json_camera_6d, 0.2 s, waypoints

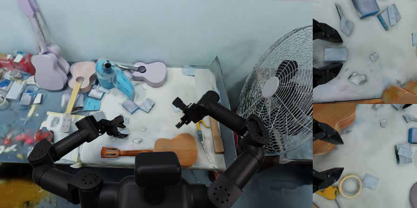R 160 113 1235, -21 32 92, 66 -65 37, 65. L -212 187 1309, 50 26 83, 30 84 -45, 59. Camera 1249, 1 -49 -87
{"right": {"position": [0.160, 0.113, 1.235], "rotation": [-0.723, -0.687, 0.076, 0.659, -0.652, 0.375], "gripper": 0.065}, "left": {"position": [-0.212, 0.187, 1.309], "rotation": [0.813, -0.471, -0.343, 0.299, 0.842, -0.448], "gripper": 0.059}}

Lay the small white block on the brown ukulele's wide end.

{"right": {"position": [0.160, 0.113, 1.235], "rotation": [-0.723, -0.686, 0.075, 0.658, -0.653, 0.374], "gripper": 0.066}, "left": {"position": [-0.212, 0.185, 1.307], "rotation": [0.812, -0.472, -0.342, 0.300, 0.842, -0.448], "gripper": 0.027}}
